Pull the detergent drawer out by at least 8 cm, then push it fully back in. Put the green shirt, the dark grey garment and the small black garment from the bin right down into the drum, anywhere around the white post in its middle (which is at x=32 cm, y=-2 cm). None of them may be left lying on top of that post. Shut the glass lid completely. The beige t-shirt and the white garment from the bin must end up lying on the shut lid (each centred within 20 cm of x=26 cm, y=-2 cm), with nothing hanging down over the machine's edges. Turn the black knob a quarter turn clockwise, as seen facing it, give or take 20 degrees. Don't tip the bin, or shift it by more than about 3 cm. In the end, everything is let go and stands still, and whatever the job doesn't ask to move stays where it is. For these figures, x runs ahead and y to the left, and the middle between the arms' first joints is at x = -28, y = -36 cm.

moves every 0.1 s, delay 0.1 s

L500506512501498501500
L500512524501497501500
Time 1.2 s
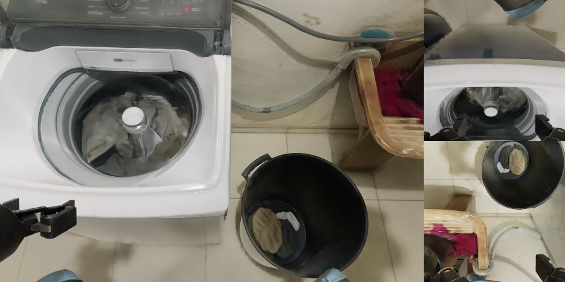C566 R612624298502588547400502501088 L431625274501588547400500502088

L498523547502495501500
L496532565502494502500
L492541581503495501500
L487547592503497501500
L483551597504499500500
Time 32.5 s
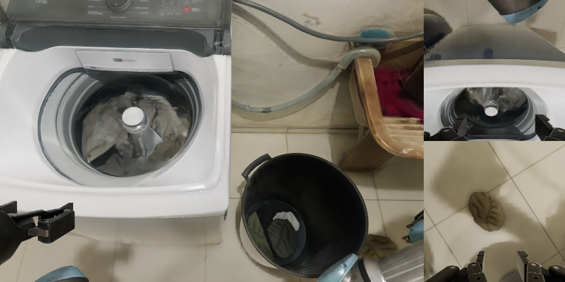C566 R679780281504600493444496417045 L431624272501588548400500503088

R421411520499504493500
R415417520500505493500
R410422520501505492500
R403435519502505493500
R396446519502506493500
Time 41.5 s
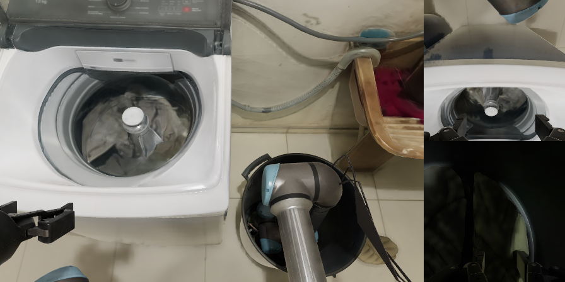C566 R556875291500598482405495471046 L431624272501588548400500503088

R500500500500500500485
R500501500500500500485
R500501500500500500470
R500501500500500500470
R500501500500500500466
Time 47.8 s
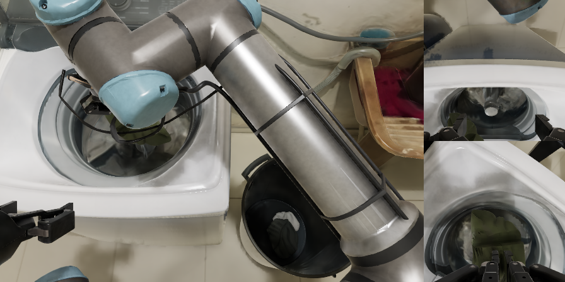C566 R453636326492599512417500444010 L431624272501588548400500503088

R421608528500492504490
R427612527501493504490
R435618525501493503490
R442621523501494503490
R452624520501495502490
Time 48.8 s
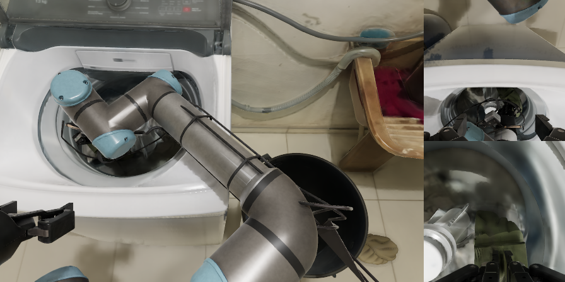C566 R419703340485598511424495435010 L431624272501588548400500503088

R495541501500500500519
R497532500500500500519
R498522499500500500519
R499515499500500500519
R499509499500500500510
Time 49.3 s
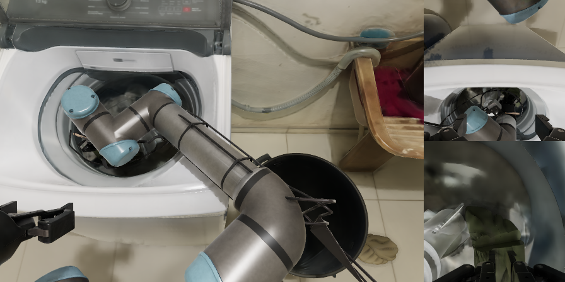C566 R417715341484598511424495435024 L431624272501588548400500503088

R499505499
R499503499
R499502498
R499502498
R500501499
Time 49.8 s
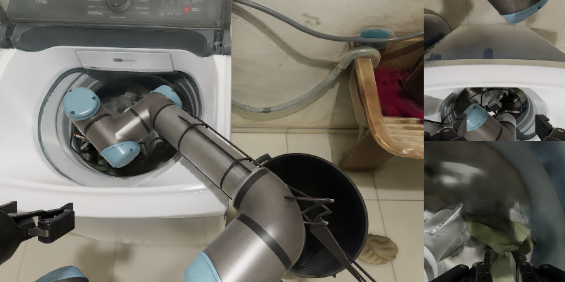C566 R417716341484598511424495435029 L431624272501588548400500503088

R500501499
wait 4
R500491500
R500483500
R502469499
R502454499
R508433497
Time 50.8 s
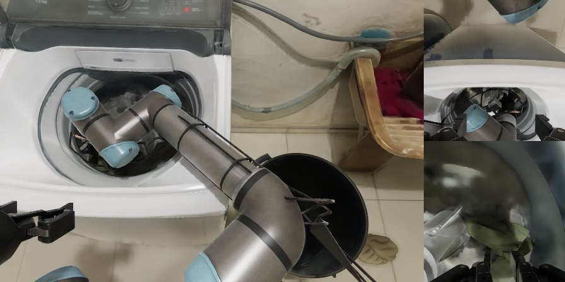C566 R417715340485598510424495435029 L431624272501588548400500503088

R514417495
R527404493500499499500
R539397492500498498500
R555398490499497497500
R567401488499497497500
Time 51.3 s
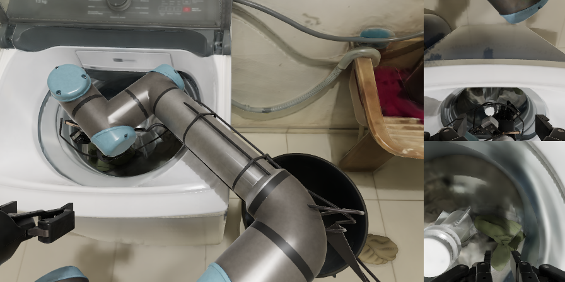C566 R423691338486598510425496434029 L431624272501588548400500503088

R580411485498496496500
R589419484498496496500
R597429482497496495528
R603437482497496495528
R608446481497496495528
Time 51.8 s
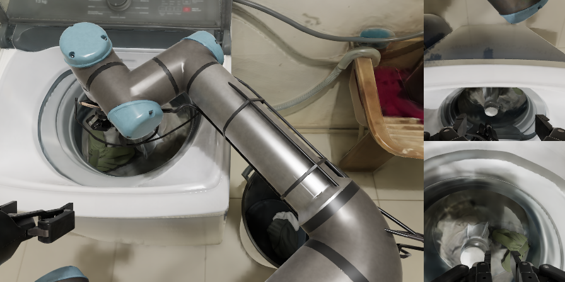C566 R446665334489599508428498431029 L431624272501588548400500503088

R611453480498496495528
R614462479498496495514
R616469478498496495500
R618479478498496495500
R619487478498496496500
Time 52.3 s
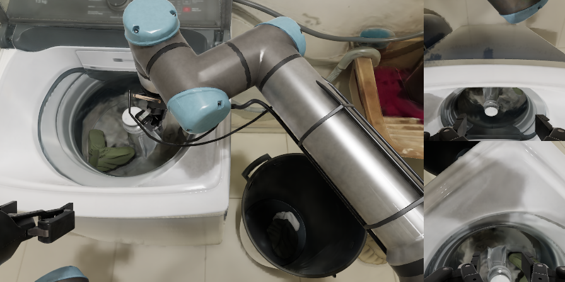C566 R479652328495600505431500428056 L431624272501588548400500503088

R618502478497497496500
R617514478497497495500
R610534480496497495500
R603550481496497495500
R590569483495497495500
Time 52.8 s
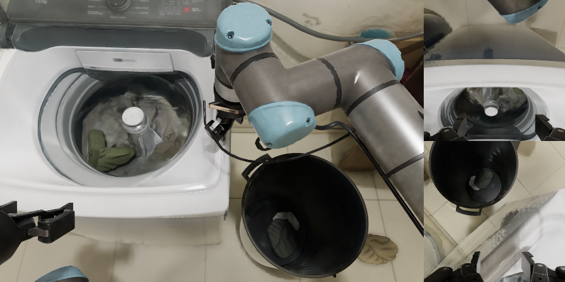C566 R515654322500600501433501426056 L431624272501588548400500503088

R579582485495497495500
R567594487495497495500
R558601488495496495500
R550606488494496495500
R545610489494496495500
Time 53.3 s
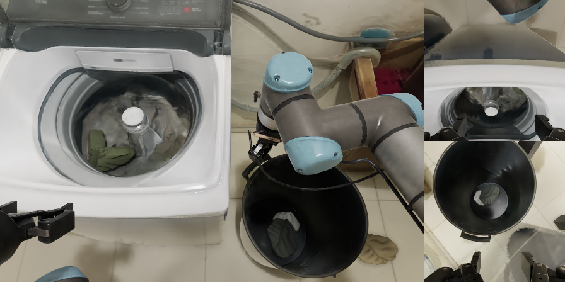C566 R538679318505600496436500423056 L431624272501588548400500503088

R540613489494496496500
R537614489494496496500
R534615488495496497500
R532615488495496497500
R530616487495497497500
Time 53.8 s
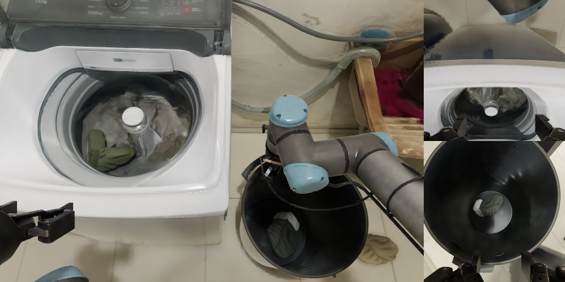C566 R549713315510599490439498421056 L431624272501588548400500503088

R529616486496497497500
R529616485496497498500
R528616485497496498500
R528616484497496498500
R527616483497496498500
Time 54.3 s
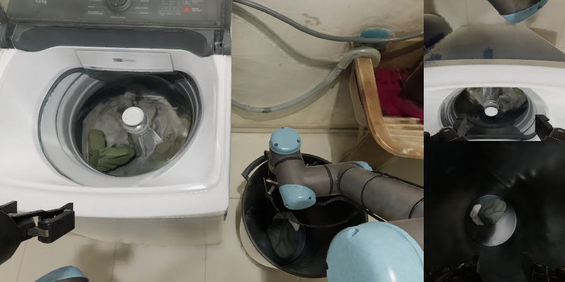C566 R558748311513598486442496419056 L431624272501588548400500503088

R527616482498496499500
R527616482499497499500
R527616481500497499500
R527616480500497499500
R527615479501497499500
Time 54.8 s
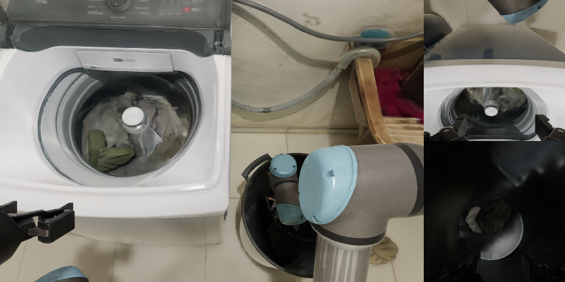C566 R566783306515598485445495416056 L431624272501588548400500503088

R527615479502497499500
R526613478503497500500
R526610478504497500500
R523596480504498500500
R520583482504498500500
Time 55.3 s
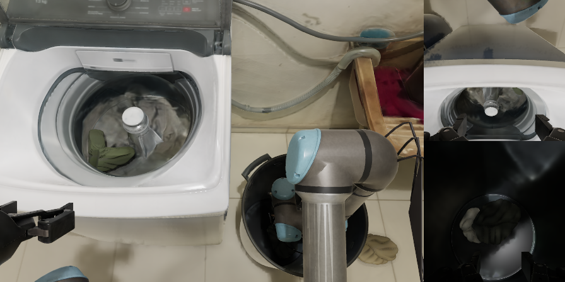C566 R574818300516598488448498415056 L431624272501588548400500503088

R514558487
R509537492
R505520496
R503510498
R501504500
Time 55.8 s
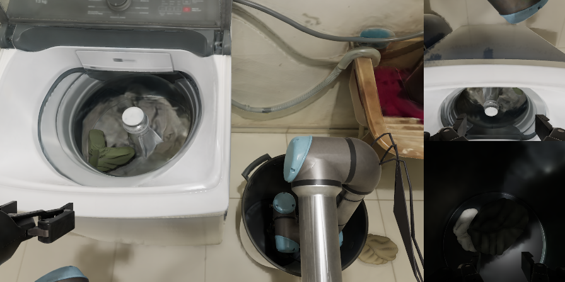C566 R578835296516598491449500414056 L431624272501588548400500503088

hold
R500497501
R499496501
R499496501
R499496501
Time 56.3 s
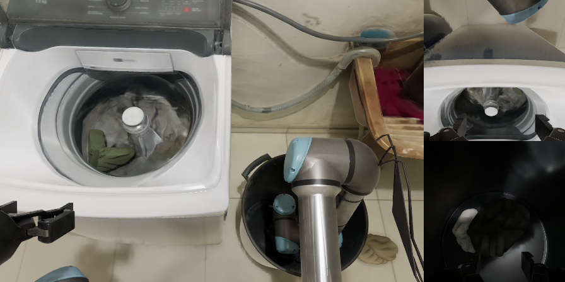C566 R578836296516598491449500414056 L431624272501588548400500503088

R499497501
R499498501
hold
hold
hold
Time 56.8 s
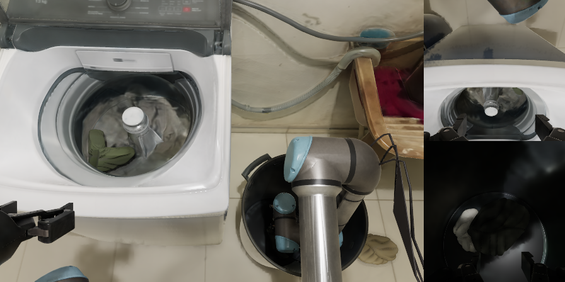C566 R578835296516598491449500414056 L431624272501588548400500503088

hold
R504515499498500497500
R507529498496499495500
R514551495494499491500
R518568492492498489500
R522580489493499490500
R524587487494500491500
R523582486497501494500
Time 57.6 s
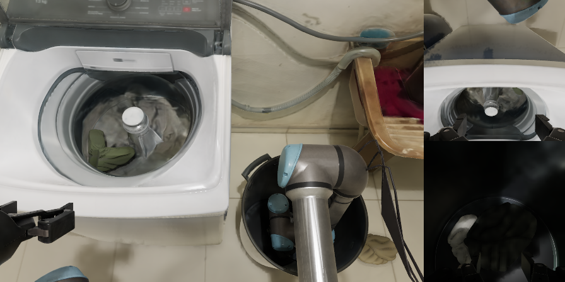C566 R582850295524596486450499413056 L431624272501588548400500503088

R521574486499503497500
R515559489
R510546492
R505531495
R503519497
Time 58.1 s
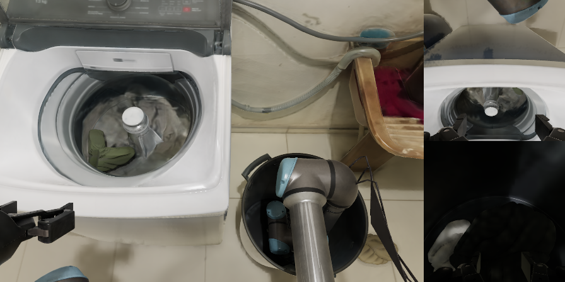C566 R587871292527595484449500414056 L431624272501588548400500503088

R502511498
R501506498
R501503498
R501502499
hold
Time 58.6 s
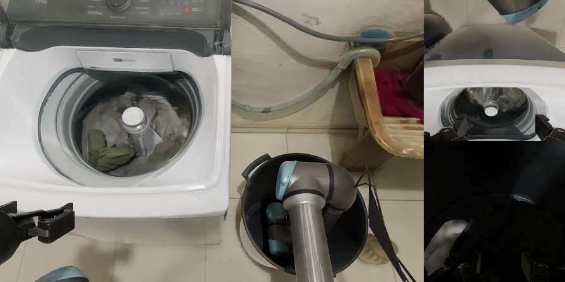C566 R587874291527595484448500414056 L431624272501588548400500503088

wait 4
R500500500
R500501500
R500502500
R500502500
R500503500
R500504500
R500504500
R500504500
R500504500
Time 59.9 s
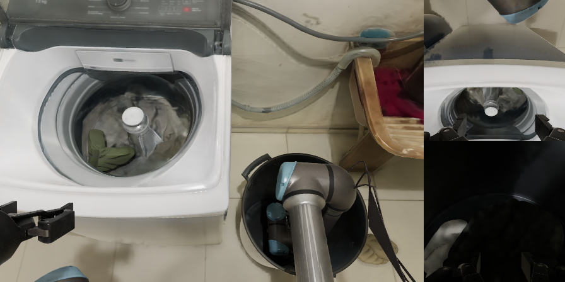C566 R588875291527595483448500414056 L431624272501588548400500503088

R500504500
R500504499
R500504499
R500503499
R500503500
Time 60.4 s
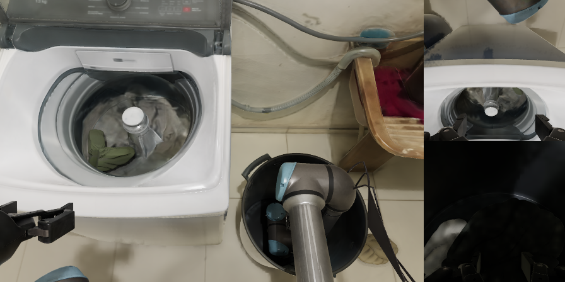C566 R588876291527595483448500414056 L431624272501588548400500503088

R500500500
hold
hold
R500498500
R499497500
R499496500
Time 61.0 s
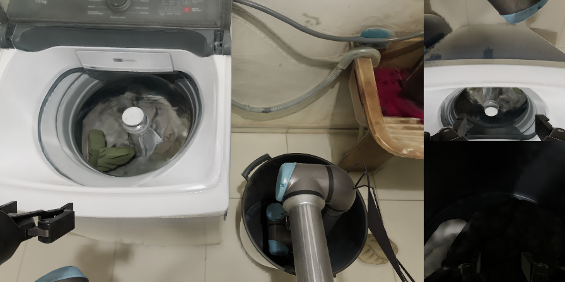C566 R588876291527595483448500414056 L431624272501588548400500503088

R499496501
R499497502
R499498502
R499499502
hold
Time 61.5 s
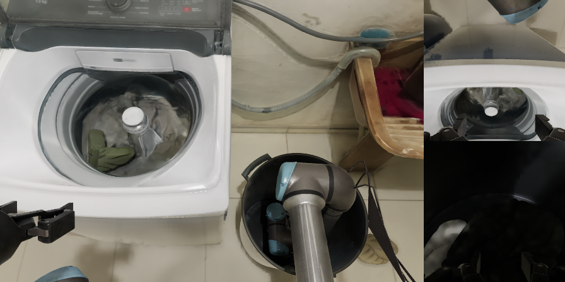C566 R588876291527595483448500415056 L431624272501588548400500503088

hold
hold
hold
hold
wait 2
R500500500500500500482
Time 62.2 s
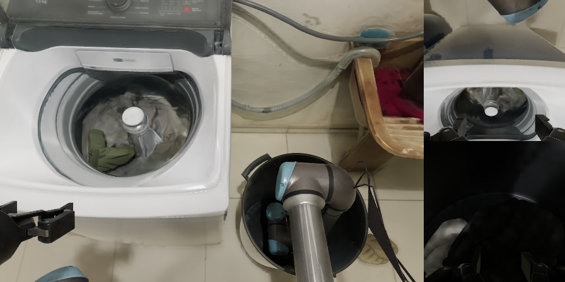C566 R587876291527595483448500415056 L431624272501588548400500503088

R500499500500500500482
R500499500500500500463
R500499500500500500463
R500499500500500500460
R500499500500500500462
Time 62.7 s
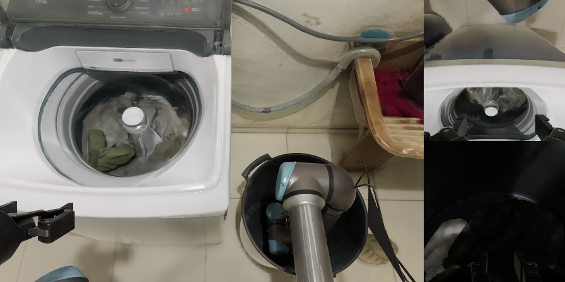C566 R587875291527595483448500415031 L431624272501588548400500503088

R500499500500500500475
R500500500500500500481
R500500500500500500490
R500500500500500500490
R500500500500500500490
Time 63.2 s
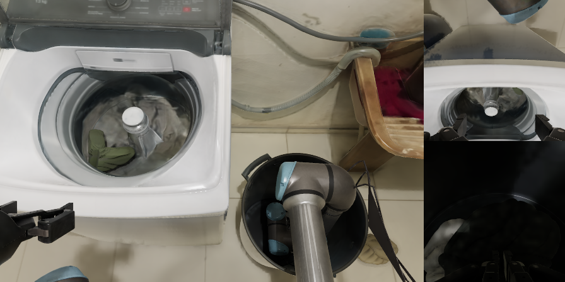C566 R587875291527595483448500415010 L431624272501588548400500503088

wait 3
R500494500
R500487500
R500481500
R500476500
R500464500
R499454500
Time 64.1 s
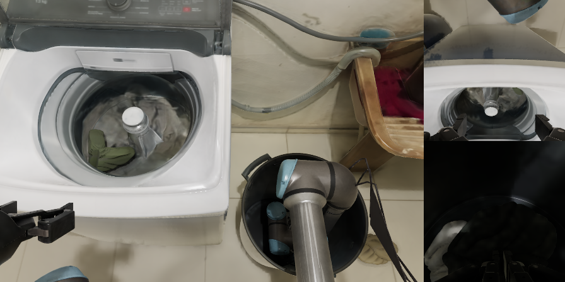C566 R587871291527595483448500415009 L431624272501588548400500503088

R497430503
R494410505499499499491
R490392508498498499491
R488380510498498498491
R485373511498497498491
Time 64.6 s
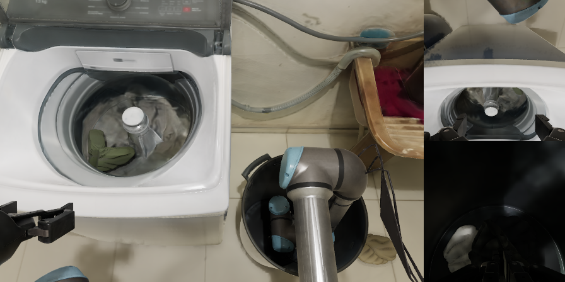C566 R586849293528595483449500414009 L431624272501588548400500503088

R482370512498497498491
R480369513498497498491
R479369513499497497491
R477369513499497497491
R476369513500497497491
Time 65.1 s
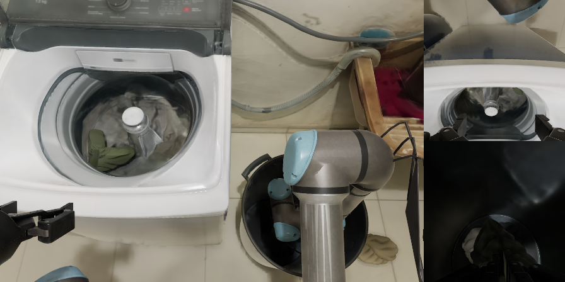C566 R581810298530594482451499413009 L431624272501588548400500503088

R475369513501496497491
R475369513502496497491
R474369513503496498491
R473369512504496498491
R473369512504496498491
